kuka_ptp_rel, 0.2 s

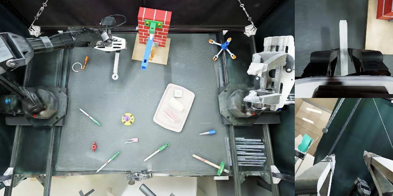R joints -13 -51 36 -60 -41 39, -72 -202 577, -42 76 49, 84 12 53, 41. L joints 37 12 22 13 34 -58, 281 130 64, 31 -22 -92, -12 -97 19, 14. Camera -165 -10 877, 23 -1 -97, -1 -100 1

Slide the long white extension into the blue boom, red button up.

R: PTP_REL {A1 0.56, A2 0.23, A3 0.28, A4 0.34, A5 1.26, A6 -0.60}
R: GRIP(42.1)
L: PTP_REL {A1 -2.47, A2 -1.45, A3 2.80, A4 -0.02, A5 -5.22, A6 -4.70}
L: GRIP(0.4)
